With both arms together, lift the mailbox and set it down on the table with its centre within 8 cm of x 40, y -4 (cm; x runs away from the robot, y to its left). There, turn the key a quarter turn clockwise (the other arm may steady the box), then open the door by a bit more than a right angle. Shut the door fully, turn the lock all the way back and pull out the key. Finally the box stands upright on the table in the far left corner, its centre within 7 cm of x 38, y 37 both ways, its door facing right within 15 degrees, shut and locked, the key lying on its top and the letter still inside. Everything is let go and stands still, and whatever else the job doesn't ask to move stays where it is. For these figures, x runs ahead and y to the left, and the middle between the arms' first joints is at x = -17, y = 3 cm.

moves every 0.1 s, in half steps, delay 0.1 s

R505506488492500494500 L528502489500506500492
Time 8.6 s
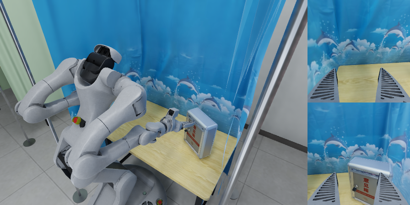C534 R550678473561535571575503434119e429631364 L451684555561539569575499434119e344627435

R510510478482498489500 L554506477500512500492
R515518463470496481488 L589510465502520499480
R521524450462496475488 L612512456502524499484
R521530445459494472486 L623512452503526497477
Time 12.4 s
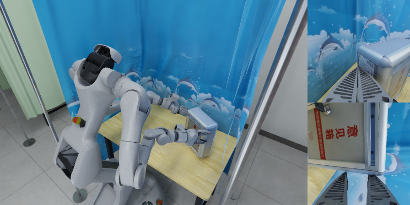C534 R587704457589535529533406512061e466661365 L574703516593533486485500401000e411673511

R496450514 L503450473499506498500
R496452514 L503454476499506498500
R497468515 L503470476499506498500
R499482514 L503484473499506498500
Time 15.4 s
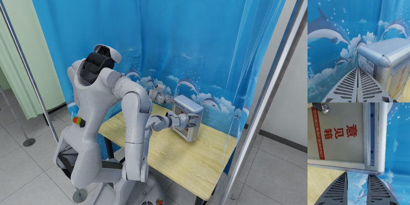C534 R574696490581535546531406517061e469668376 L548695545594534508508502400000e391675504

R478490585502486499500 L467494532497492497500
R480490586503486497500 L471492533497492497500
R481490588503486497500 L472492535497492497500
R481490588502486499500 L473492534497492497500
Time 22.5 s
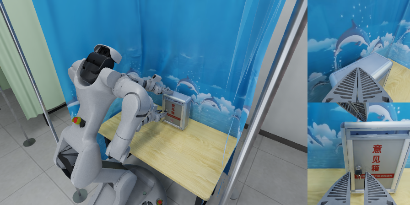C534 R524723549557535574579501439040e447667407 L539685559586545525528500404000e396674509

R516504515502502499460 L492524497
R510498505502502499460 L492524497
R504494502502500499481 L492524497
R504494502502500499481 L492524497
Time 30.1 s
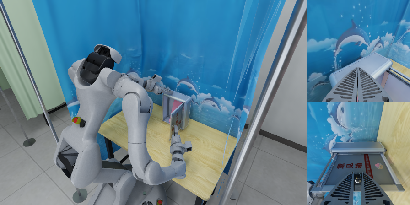C534 R544722501504502600499600498020e486671380 L539685559586545525528501404000e396674509

R552502487499492498490 L492524497
R527502495 L490524498
R506502500 L490524498
R494502502 L492524497
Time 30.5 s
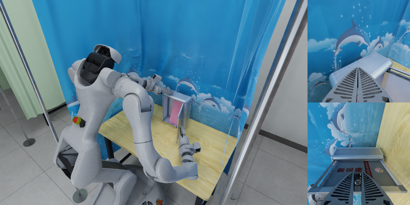C534 R551722499502502600499600498020e495671381 L539685559586545525528501404000e396674509

R493502501 L492524497
R493502501 L490524498
R494502502 L490524498
R496502501 L492524497
L492524497
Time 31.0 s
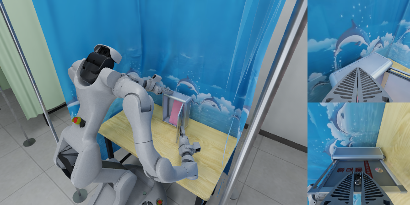C534 R551722499501502600499600498020e495671381 L539685559586545525528501404000e396674509

L490524498
L490524498
L492524497
L492524497
L490524498
R480502504 L490524498
R463502509500504500490 L492524497
R443502517501510502490 L492524497
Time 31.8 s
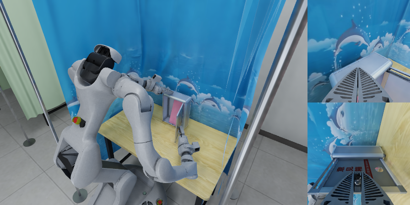C534 R548722500500502600500600498020e493671381 L539685559586545525528501404000e396674509

R430502523501514502490 L490524498
R427502534501514502490 L492524497
R429502543501514502490 L492524497
R437502552501512502490 L492524497
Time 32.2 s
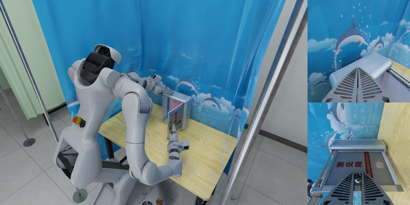C534 R535722507508502600500600498020e478671380 L539685559586545525528501404000e396674509

R442502558501512502490 L492524497
R451502566501514502490 L492524497
R458502571501514502490 L492524497
R470502576501512502490 L492524497
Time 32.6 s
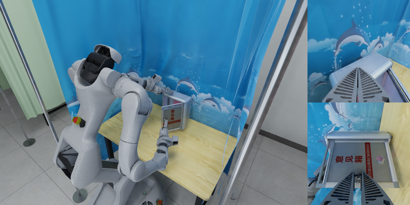C534 R525723520517501599500600499020e465671386 L539685559586545525528501404000e396674509

R480502581501512502490 L492524497
R493502583501514502490e468502576 L492524497
R501500587501514502490e474502580 L492524497
R511500586501512502490 L492524497
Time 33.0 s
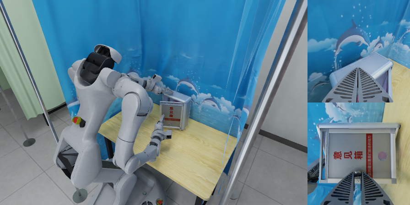C534 R521723535525500597500600500020e458672399 L539685559586545525528501404000e396674509

R521500582500512500490 L492524497
R524500567500512500490 L492524497
R523500554500510500490 L492524497
R515500529492506491490 L492524497
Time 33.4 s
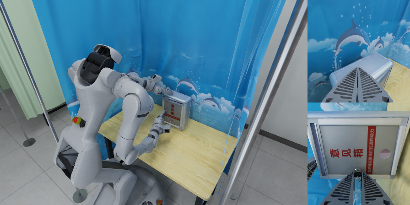C534 R524723550532500595500600500020e457672411 L539685559586545525528501404000e396674509

R506500510483502480490e504502483 L492524497
R503500500475502468490e500502466 L492524494
R506502495469500461490 L492524491
R505500493467500459490 L492524491
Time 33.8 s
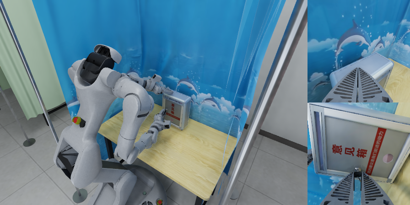C534 R525724553534509594521596483019e457672410 L539685560585545526529501404000e396674510

R503500495466502458490 L492524491
R503500495467502459490 L492524491
R503500495467502459490 L492524491
R503502495467502459490 L492524491
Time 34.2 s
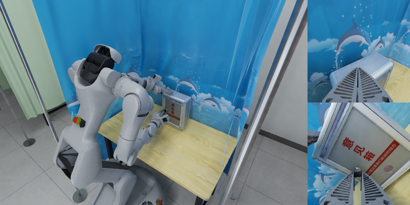C534 R525724553538520590546581463019e457672406 L539685560585545526529501404000e396674510

R505502496466502461490 L492524491
R505502496466502461490 L492524491
R506502498466500461490 L492524491
R506502498466500461490 L492524491
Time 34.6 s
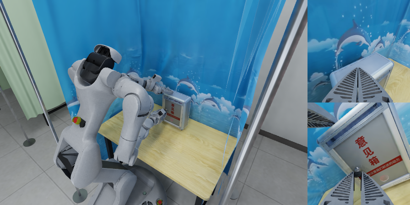C534 R525724552546529584566552446019e457672404 L539685560585545526529501404000e396674510

R506502498466500461490 L492524491
R506502498467500459490 L492524491
R507504499467502459490 L492524491
R507504499466502461490e498500528 L492524491
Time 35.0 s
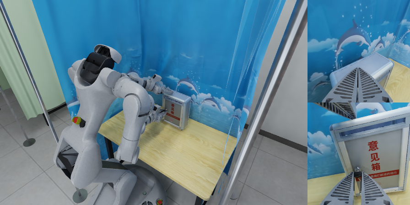C534 R525724552556533576577515437019e458673406 L539685560586545526529501404000e396674510

R507504499466502461490 L492524491
R504504499471502467490 L492524491
R506504500475502474490 L492524491
R504504499487500488490 L492524491
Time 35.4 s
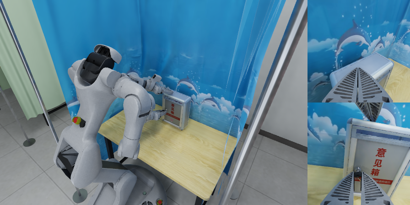C534 R525724552565533569576481438019e458673411 L539685560586545526529501404000e396674510

R504504499 L492524491
R503504497 L492524491
R503504497 L492524491
R502504499 L492524491
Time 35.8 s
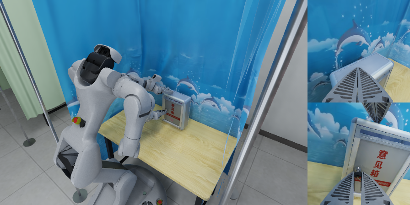C534 R526724552566533568575476439019e458673412 L539685560586545526529501404000e396674510

R502504499 L492524491
R502504499 L492524491
R502504499 L492524491
R502504499 L492524491
L492524491
L492524491
L492524491
L492524491
R502502499508504509490 L492524491
R500502500517508520490 L492524491
R493502492514506517490 L492524491
R490502485508504509490 L492524491
R483502478 L492524491
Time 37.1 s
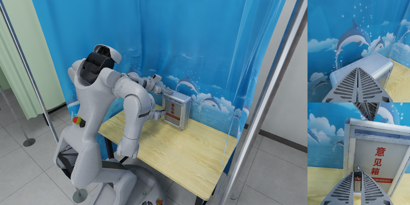C534 R525724552565533568575488435019e457672411 L539685560586545526529501404000e396674510

R479502473 L492524491
R469502464 L493524492
R462500456 L492524494
R471498472 L492524494
